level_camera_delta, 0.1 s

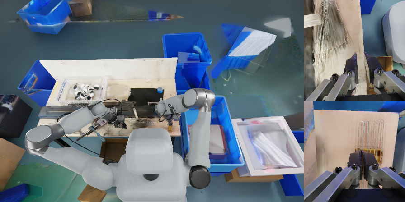R 127 1229 597, 21 98 1, 4 0 -100, 5. L -225 1141 547, 44 90 0, 0 0 -100, 12. Camera 1263, -2 83 56, 100 3 0

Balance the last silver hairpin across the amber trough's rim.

R503505501500500500499 L500500500500500500499
